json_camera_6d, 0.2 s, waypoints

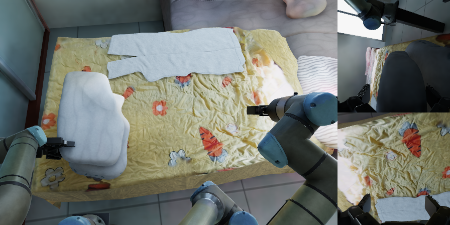R 331 -6 817, -3 1 100, -100 -1 -3, 88. L -398 155 970, 92 10 39, -37 57 73, 88. Camera 1125, 3 -46 -89
{"right": {"position": [0.331, -0.006, 0.817], "rotation": [-0.013, 1.000, -0.007, -0.999, -0.013, -0.030], "gripper": 0.088}, "left": {"position": [-0.398, 0.155, 0.970], "rotation": [0.147, 0.816, -0.559, -0.371, 0.569, 0.734], "gripper": 0.088}}

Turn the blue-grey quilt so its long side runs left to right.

{"right": {"position": [0.331, -0.006, 0.817], "rotation": [-0.013, 1.000, -0.007, -0.999, -0.013, -0.030], "gripper": 0.088}, "left": {"position": [-0.395, 0.156, 0.971], "rotation": [0.147, 0.816, -0.559, -0.369, 0.569, 0.735], "gripper": 0.088}}
